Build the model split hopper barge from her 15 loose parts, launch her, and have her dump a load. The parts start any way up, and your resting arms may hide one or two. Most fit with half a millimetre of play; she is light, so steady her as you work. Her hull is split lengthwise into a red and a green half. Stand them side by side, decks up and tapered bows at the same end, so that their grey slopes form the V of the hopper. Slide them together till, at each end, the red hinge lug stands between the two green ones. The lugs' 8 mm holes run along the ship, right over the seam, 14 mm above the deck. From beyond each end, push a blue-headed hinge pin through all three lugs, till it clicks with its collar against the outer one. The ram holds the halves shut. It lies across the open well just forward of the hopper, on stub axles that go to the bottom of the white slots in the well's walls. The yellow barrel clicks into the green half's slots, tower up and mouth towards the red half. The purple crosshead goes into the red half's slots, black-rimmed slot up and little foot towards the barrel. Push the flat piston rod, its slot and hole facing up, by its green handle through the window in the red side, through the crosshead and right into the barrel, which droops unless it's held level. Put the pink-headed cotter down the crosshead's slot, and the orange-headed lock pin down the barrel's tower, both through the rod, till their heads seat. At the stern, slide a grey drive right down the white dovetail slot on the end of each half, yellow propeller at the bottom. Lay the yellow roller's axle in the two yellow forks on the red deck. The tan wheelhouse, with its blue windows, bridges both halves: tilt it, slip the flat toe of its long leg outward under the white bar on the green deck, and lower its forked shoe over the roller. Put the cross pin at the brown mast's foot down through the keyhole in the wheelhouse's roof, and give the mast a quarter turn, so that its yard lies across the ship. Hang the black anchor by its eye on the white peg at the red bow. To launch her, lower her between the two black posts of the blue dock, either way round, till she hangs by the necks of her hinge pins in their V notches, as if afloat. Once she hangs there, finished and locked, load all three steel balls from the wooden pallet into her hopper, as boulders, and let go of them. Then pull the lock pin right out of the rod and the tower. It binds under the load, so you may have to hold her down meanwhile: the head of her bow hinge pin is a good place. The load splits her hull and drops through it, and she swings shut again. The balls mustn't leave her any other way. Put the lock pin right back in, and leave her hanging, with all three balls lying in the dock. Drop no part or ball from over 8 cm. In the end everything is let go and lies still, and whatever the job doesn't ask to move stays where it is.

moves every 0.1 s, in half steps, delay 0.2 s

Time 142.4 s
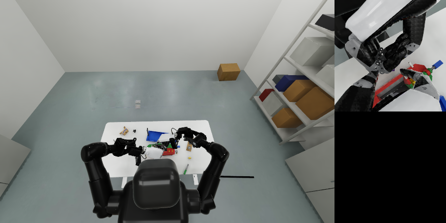C550 R489731349464576446413493549033e577671320 L486737344521587544587504450016e411649311

R496508494
R498504498
R500502500500500500465
R500502500500500500465
